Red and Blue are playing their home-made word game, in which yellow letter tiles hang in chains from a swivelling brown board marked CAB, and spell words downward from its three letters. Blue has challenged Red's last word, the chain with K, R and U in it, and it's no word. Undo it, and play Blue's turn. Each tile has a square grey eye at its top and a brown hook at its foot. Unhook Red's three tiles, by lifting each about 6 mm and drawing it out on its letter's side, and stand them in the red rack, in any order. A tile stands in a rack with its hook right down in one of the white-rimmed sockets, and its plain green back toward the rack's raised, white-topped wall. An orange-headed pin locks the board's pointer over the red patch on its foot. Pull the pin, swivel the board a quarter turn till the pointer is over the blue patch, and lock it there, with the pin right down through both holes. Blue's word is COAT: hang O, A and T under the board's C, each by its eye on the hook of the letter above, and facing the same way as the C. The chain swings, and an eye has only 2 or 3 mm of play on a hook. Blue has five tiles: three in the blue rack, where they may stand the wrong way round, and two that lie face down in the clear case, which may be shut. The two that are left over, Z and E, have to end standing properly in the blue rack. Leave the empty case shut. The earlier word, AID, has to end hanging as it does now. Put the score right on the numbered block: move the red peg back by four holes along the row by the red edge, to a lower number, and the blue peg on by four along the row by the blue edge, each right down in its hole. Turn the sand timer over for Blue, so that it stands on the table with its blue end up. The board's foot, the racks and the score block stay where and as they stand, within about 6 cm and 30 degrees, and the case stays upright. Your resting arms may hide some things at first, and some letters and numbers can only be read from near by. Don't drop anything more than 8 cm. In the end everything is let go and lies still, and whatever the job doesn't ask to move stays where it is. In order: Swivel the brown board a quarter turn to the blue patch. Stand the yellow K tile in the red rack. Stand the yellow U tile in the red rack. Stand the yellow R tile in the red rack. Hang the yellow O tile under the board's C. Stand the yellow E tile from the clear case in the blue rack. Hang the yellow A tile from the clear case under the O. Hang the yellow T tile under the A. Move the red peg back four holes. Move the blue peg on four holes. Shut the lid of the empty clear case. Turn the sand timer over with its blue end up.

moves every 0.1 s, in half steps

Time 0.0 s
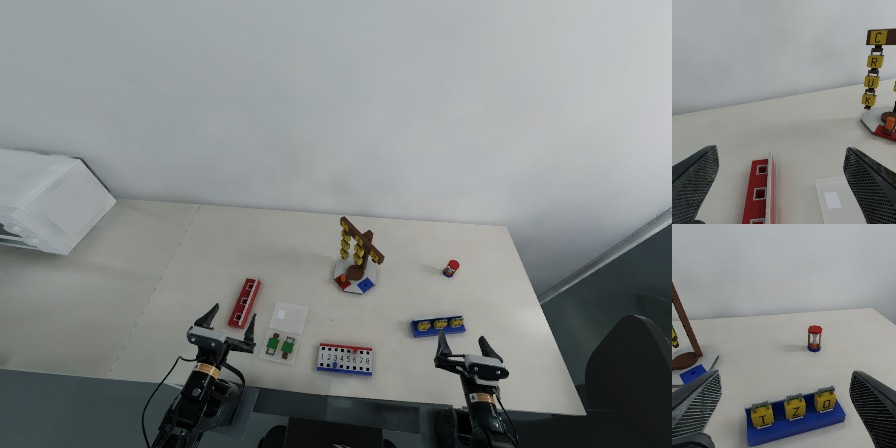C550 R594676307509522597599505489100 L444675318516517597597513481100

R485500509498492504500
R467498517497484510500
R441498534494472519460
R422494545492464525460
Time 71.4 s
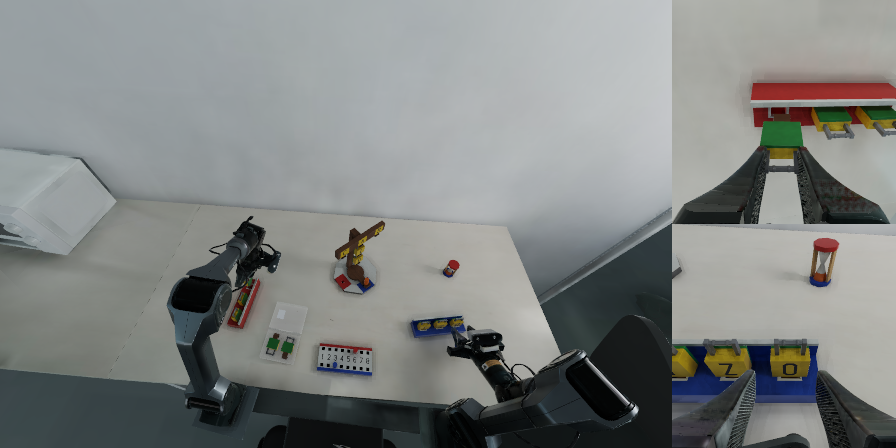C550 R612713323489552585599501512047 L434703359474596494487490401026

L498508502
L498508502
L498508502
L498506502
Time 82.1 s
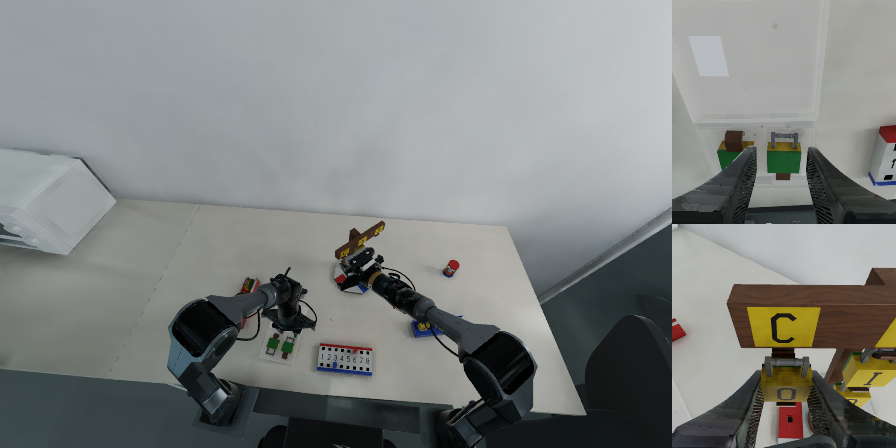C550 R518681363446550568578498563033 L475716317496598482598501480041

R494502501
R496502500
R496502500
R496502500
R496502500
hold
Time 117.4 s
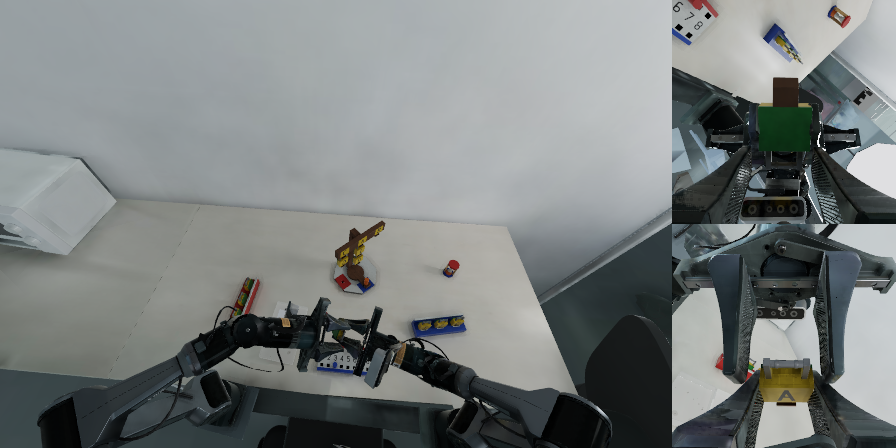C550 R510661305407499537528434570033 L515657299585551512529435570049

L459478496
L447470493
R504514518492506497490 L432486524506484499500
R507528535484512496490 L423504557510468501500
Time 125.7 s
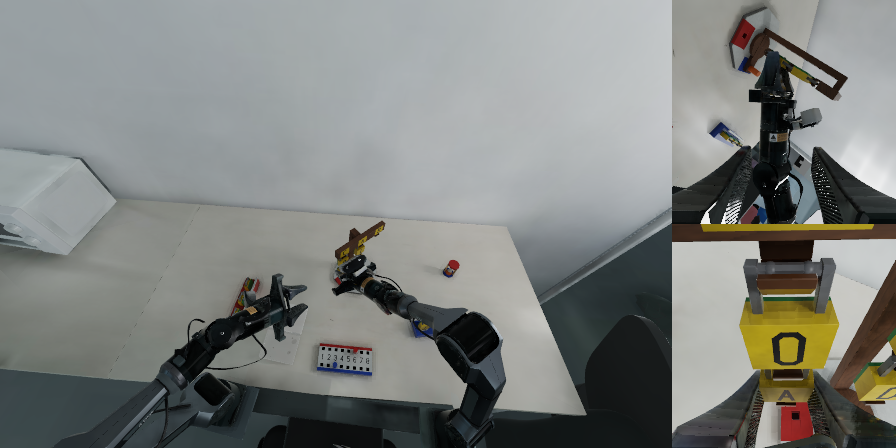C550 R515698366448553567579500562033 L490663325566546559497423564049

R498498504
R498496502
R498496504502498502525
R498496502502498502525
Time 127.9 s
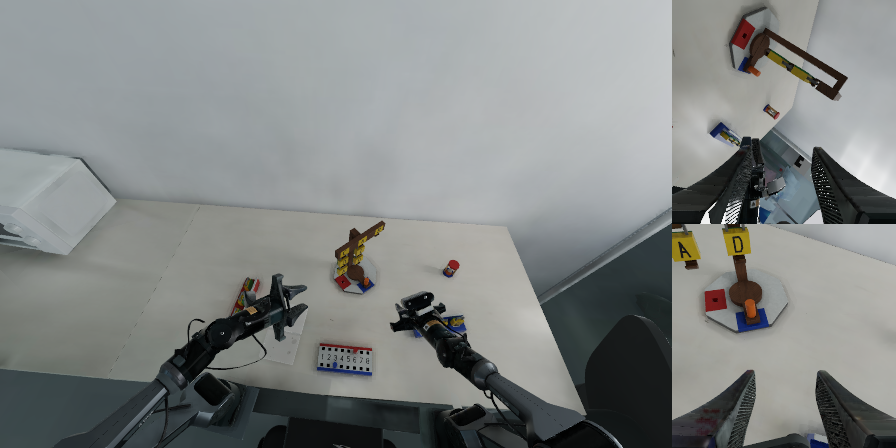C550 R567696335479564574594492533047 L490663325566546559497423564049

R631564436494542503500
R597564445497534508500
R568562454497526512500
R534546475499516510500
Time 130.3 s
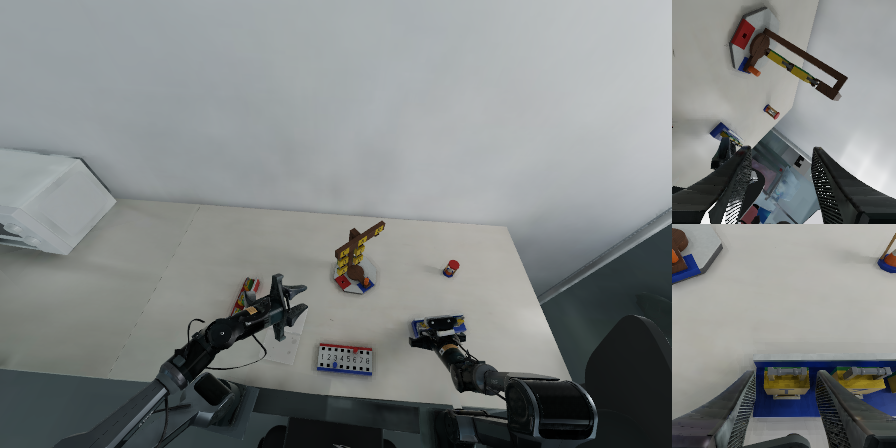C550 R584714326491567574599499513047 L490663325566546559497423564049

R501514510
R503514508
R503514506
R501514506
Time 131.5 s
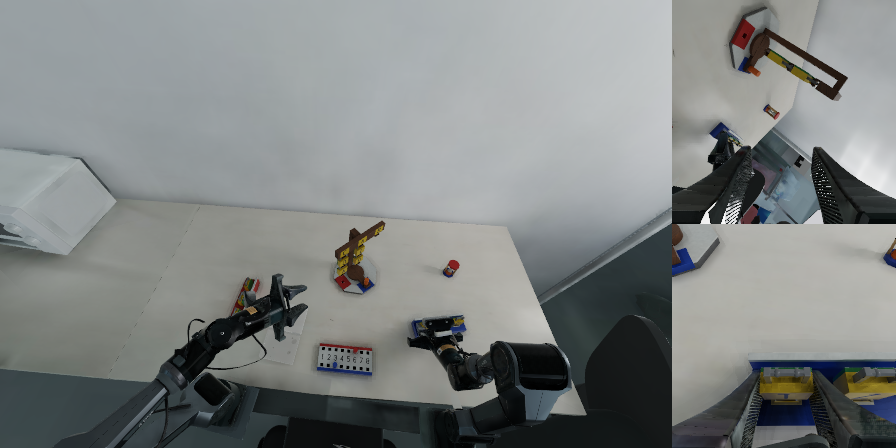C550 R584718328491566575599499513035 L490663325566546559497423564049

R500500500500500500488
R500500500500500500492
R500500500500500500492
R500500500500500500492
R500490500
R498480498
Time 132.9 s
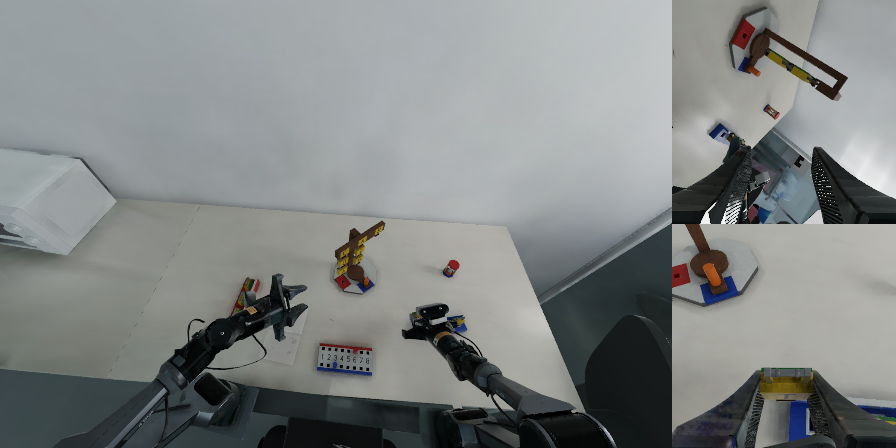C550 R573706332480568571596500527033 L490663325566546559497423564049

R356504568503456494490
R352508576508460495490
R351500582512464499490
R349496582514466503490
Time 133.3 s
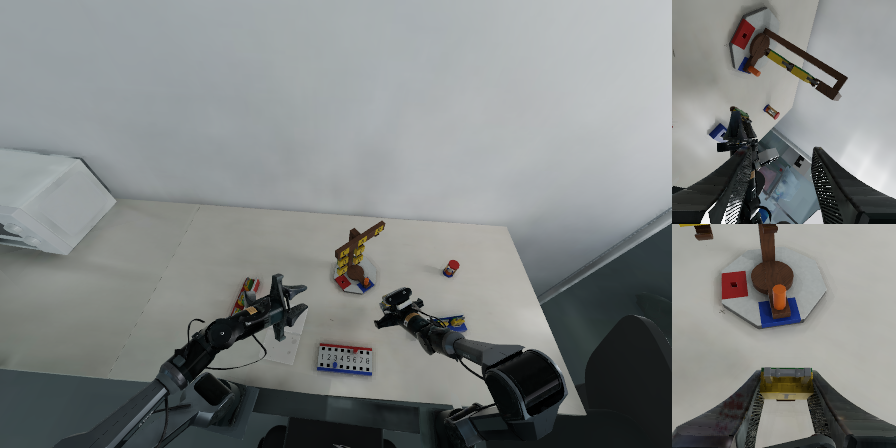C550 R550709343467568565588497548033 L490663325566546559497423564049

R351498578515468507490
R352504572513470511490
R371502564509476511490
R387500559507480511490
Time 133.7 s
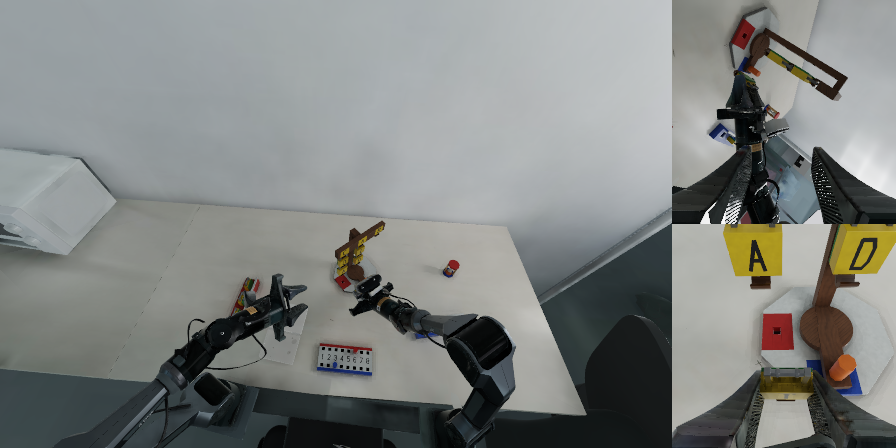C550 R529711355455564563580498560033 L490663325566546559497423564049

R420494548505488508490
R441492538503492506490
R466490521
R479492510
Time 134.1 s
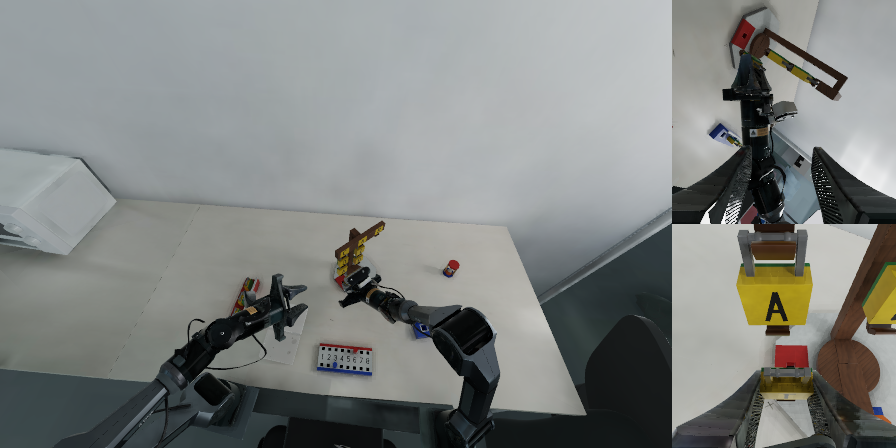C550 R521711361451561562578499562033 L490663325566546559497423564049

R486494501
R488494501
R488494501
R488494501
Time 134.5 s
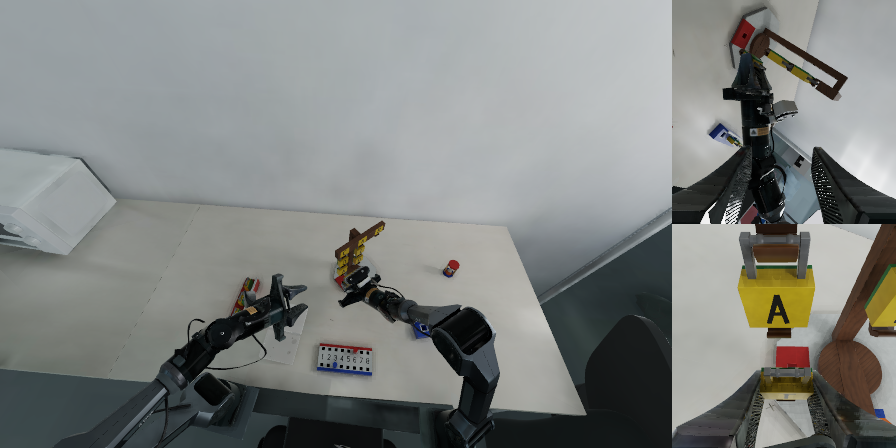C550 R521711361451561562578500562033 L490663325566546559497423564049

R490494501
R494496501
hold
hold
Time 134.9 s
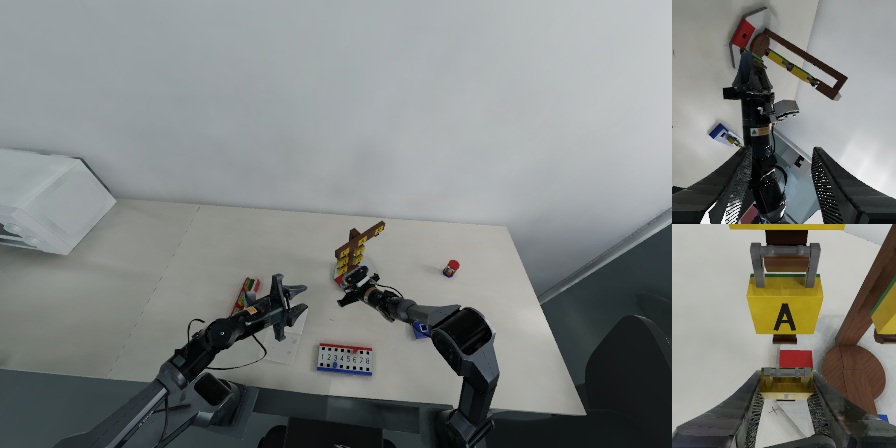C550 R520711361450561562578499563033 L490663325566546559497423564049

hold
R495498507
R487496513500502500490
R485496513
R487498513
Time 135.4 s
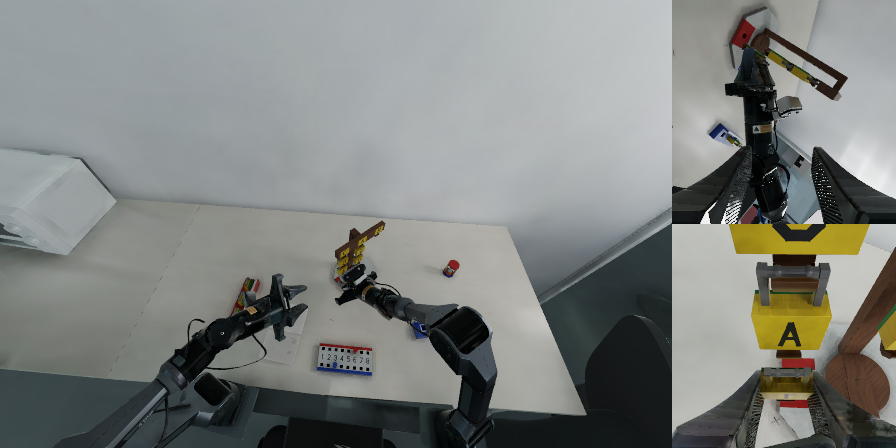C550 R517710363450561561577499563033 L490663325566546559497423564049

R495500509
R500502504
hold
hold
hold
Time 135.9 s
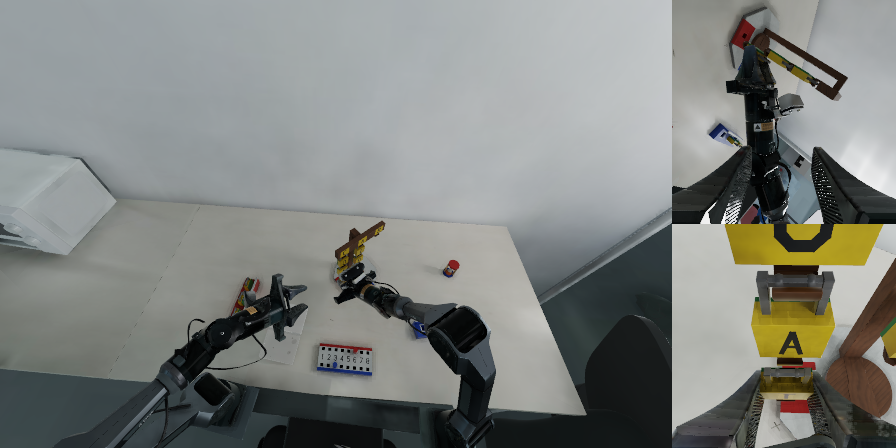C550 R517710363450561562577499563033 L490663325566546559497423564049

hold
R504500504
R507500505
R507500505
R504500504
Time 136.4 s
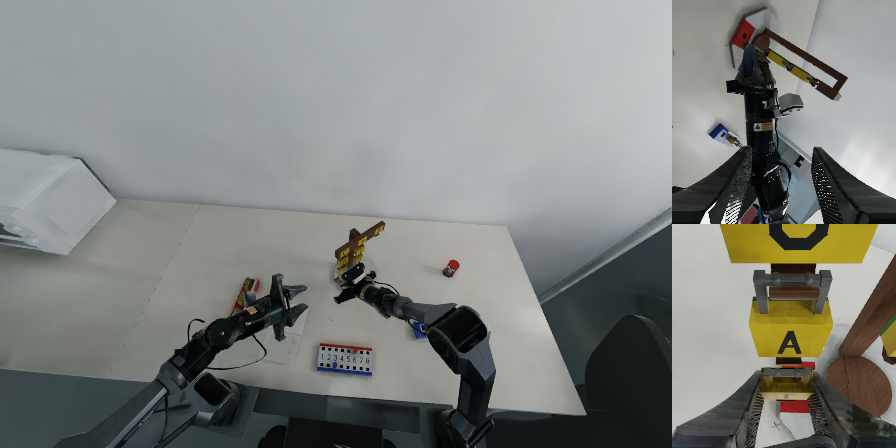C550 R517710363451561562578499563033 L490663325566546559497423564049

R502500504
R504500504
R504500504
R504498504
hold
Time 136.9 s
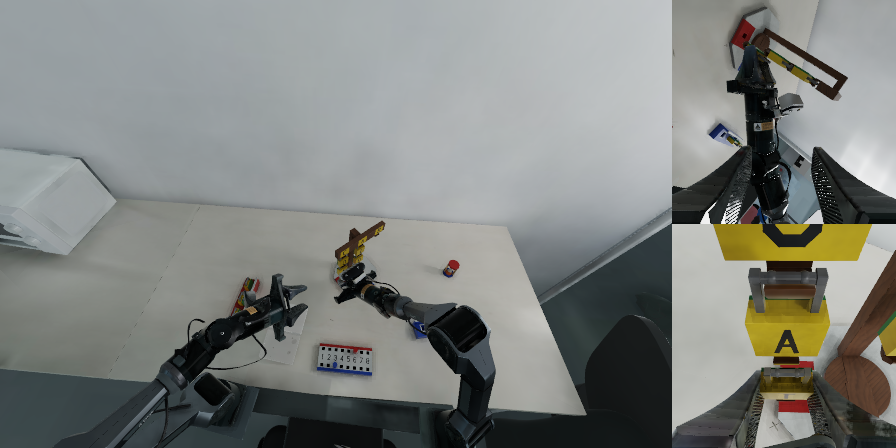C550 R517711364451561562578499563033 L490663325566546559497423564049

hold
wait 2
R496498500
R494498499
R492498501
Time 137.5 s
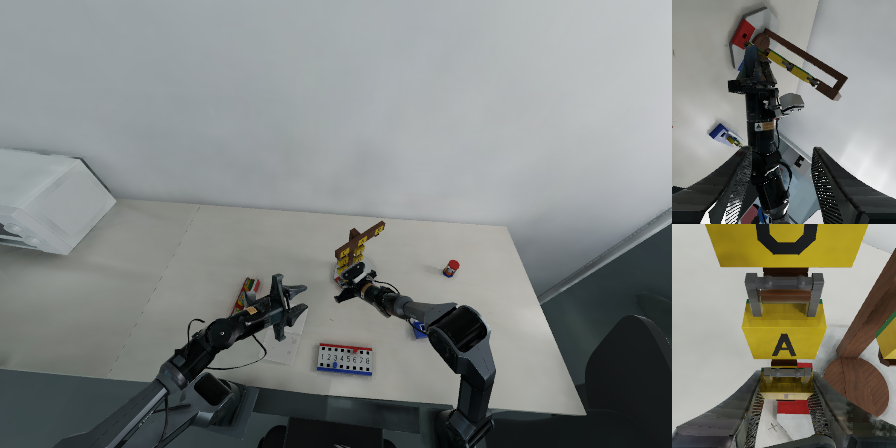C550 R517710364451561562578499563033 L490663325566546559497423564049

R490500503
R488500505
R491502507
R492502503
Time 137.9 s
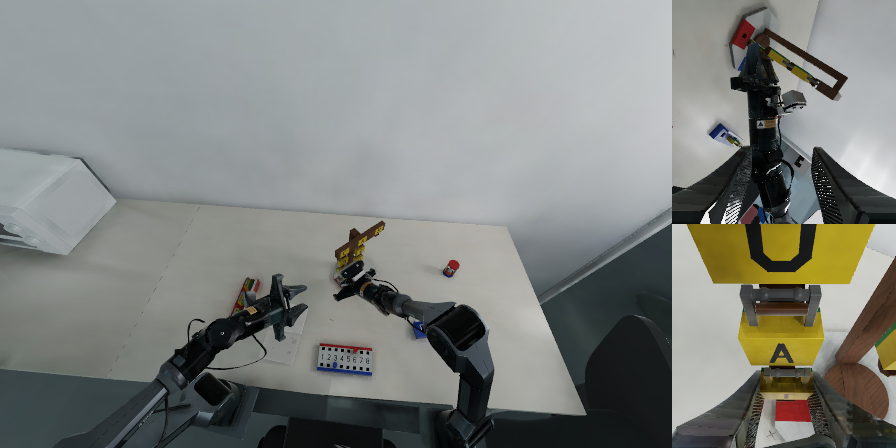C550 R517710366451561562578499563033 L490663325566546559497423564049

R494502499
R494502497
R494502497
R494502497
R496500496
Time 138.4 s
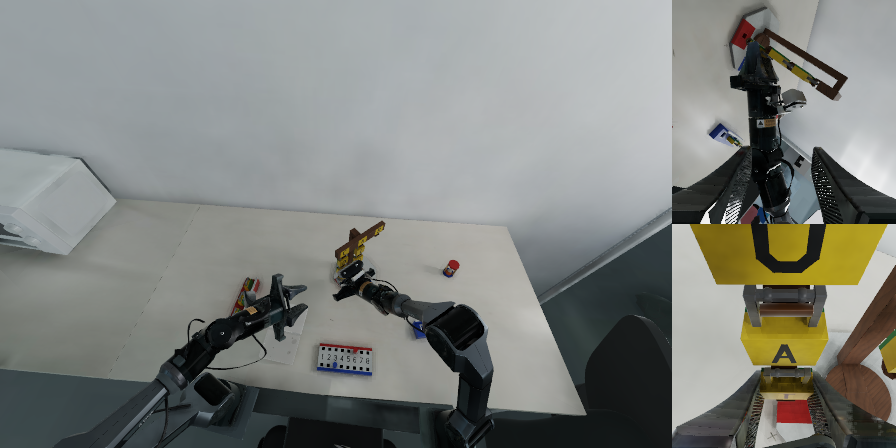C550 R516710366451561562578499563033 L490663325566546559497423564049

hold
hold
hold
hold
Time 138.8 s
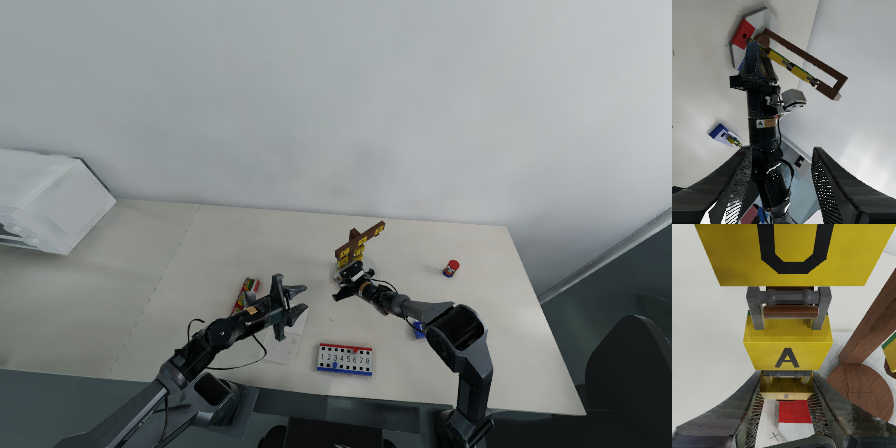C550 R516710365451561562578499563033 L490663325566546559497423564049

R498498502
R498496502
R496498504
R495498507
R495502507
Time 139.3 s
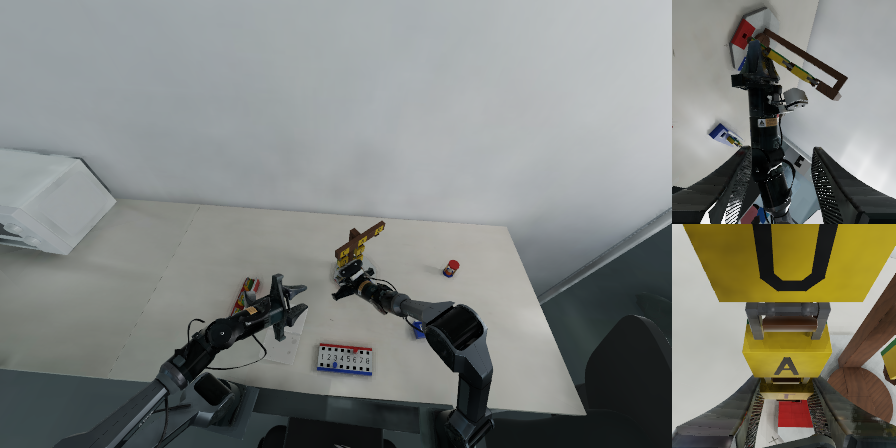C550 R515710366451561562578499563033 L490663325566546559497423564049

R496506502
R498506500
R500504500
hold
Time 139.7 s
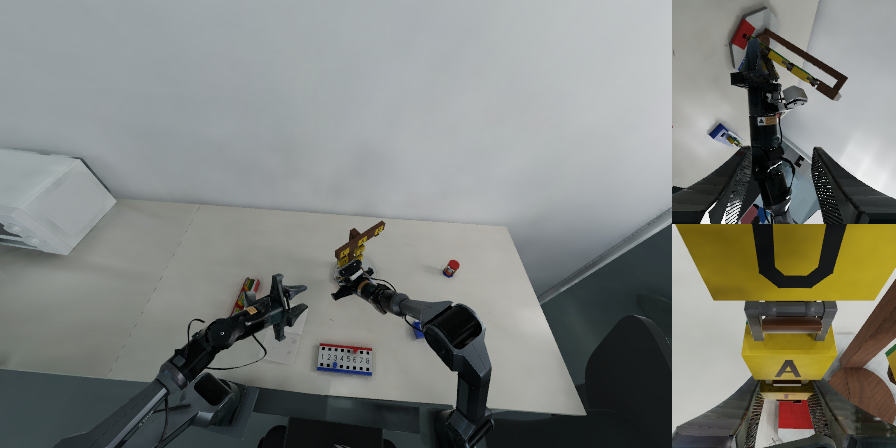C550 R515711366451562562578499563033 L490663325566546559497423564049

hold
hold
R500502500
R500504500
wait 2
R500500502502500500525
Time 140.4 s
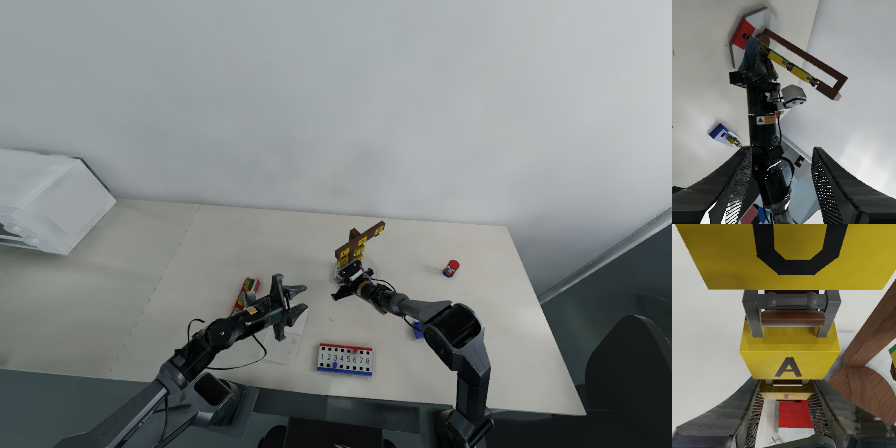C550 R515711366451562561578499563037 L490663325566546559497423564049

R500500502502500500525
R500500500502500500517
hold
hold
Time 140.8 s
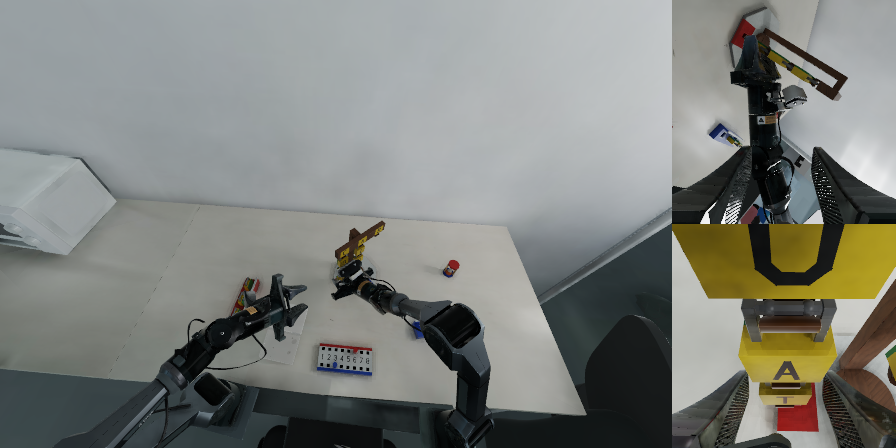C550 R515711367451561562578499562057 L490663325566546559497423564049

hold
R500504498
R512490483
R527476469
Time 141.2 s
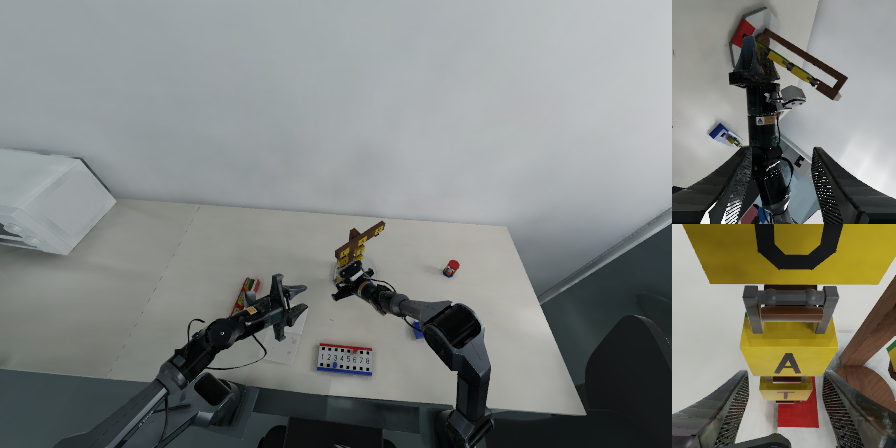C550 R516711365451562562578499563057 L490663325566546559497423564049

R537458446498500498500
R538444434498498498500
R531462401491492485478
R524488371483486471478
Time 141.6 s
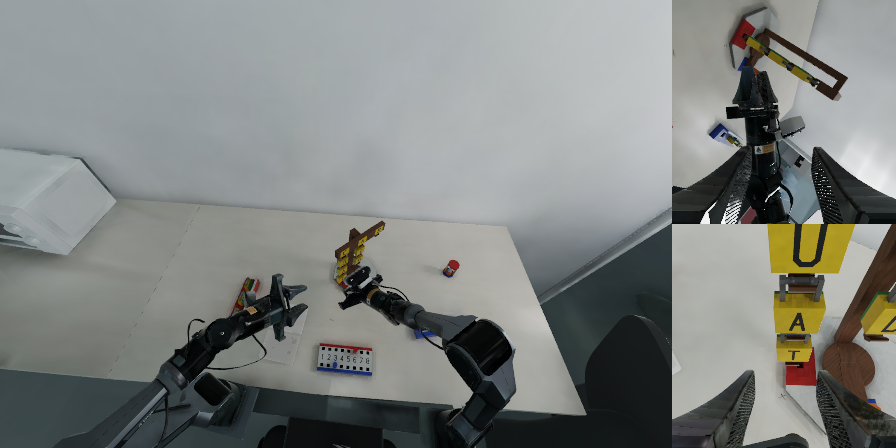C550 R521704353452564559576498564042 L490663325566546559497423564049

R525514353478478458488
R532528350473474450500
R543526355469472451500
R549522359467474451500
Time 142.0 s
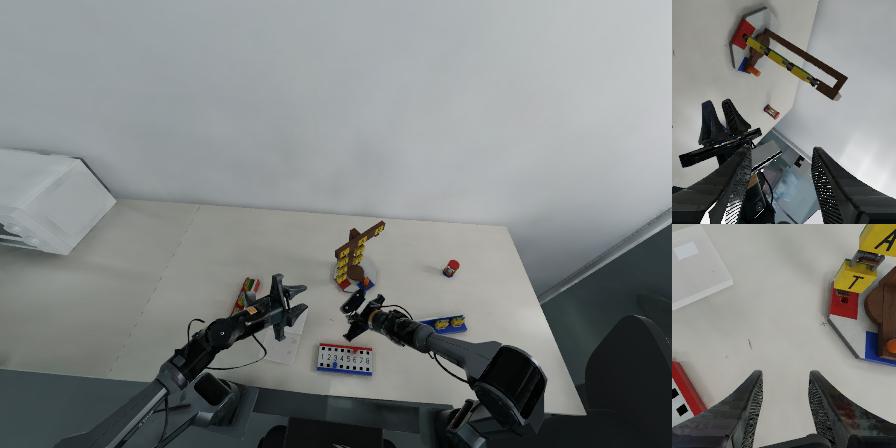C550 R525706330462582542564490576036 L490663325566546559497423564049

R546516369466474461500
R537514376463480471500
R525516397468484481500
R514520414473488486500
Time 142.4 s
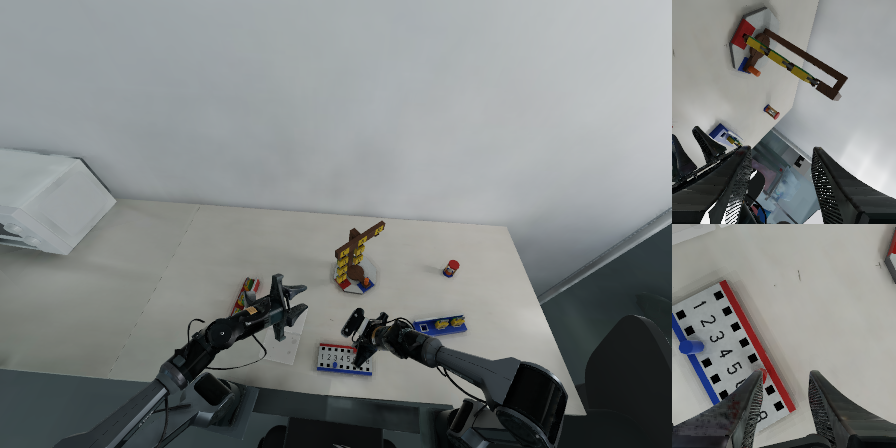C550 R529709311472593523553495584036 L490663325566546559497423564049

R507522445481492492500
R503522470487496495500
R505516486494498497500
R507512491
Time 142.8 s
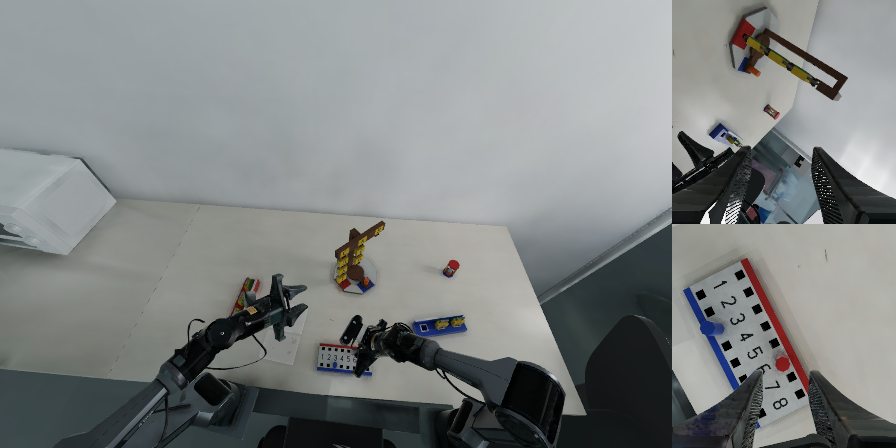C550 R529711307473595517551499586036 L490663325566546559497423564049

R505508493
R504504496
R504504496
R504504498
R504504498
R504504498
R504502498
hold
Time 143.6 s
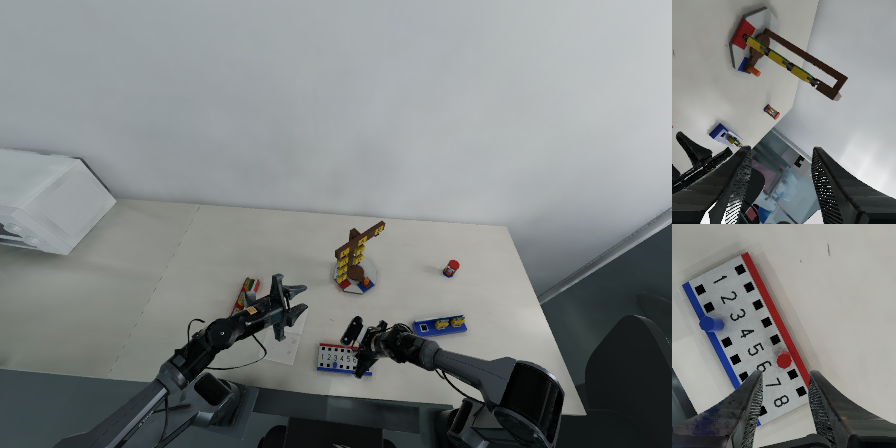C550 R529712306473595516551500586036 L490663325566546559497423564049

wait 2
R494514503502500502500
R486526503504500504500
R481536508504500504500
R479538512
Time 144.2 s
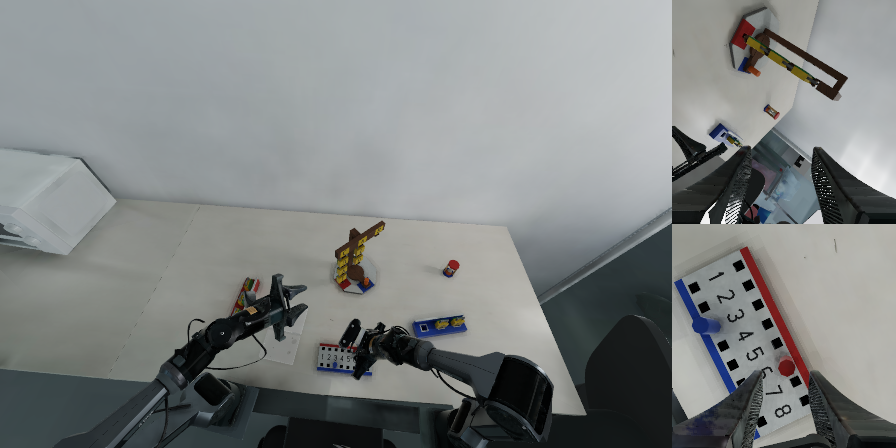C550 R528717306473595517550499587036 L490663325566546559497423564049

R481534514
R485528511
R489516507
R492506505
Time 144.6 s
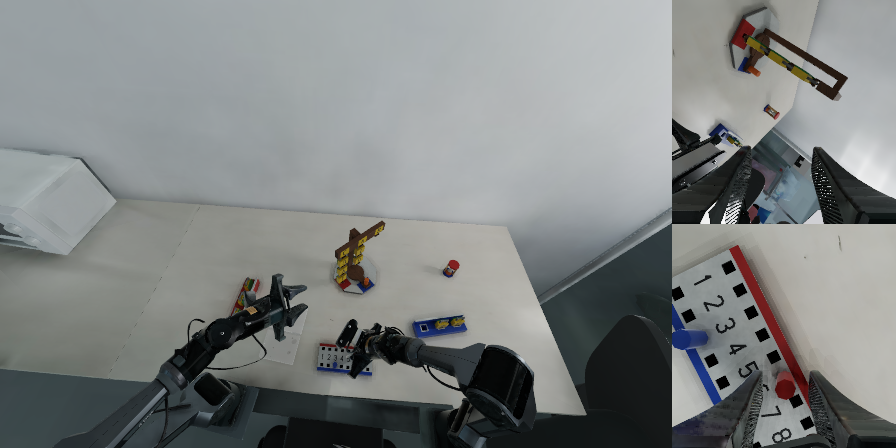C550 R526721307473595517551499586036 L490663325566546559497423564049

R494500503
R496498500
hold
hold
R496498502
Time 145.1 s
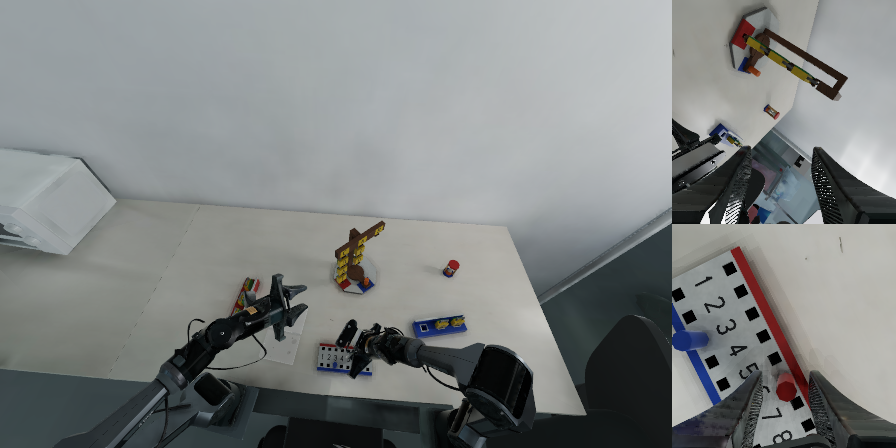C550 R526721307473595517551499586036 L490663325566546559497423564049

hold
hold
hold
hold
R500500500500500500471
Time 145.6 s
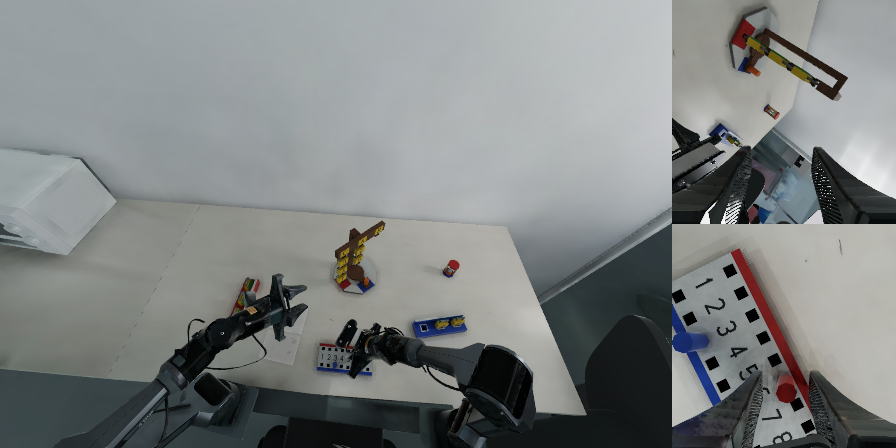C550 R526721308472594518551499586029 L490663325566546559497423564049

R500500500500500500471
R500500500500500500484
R500500500500500500495
R500500500500500500495
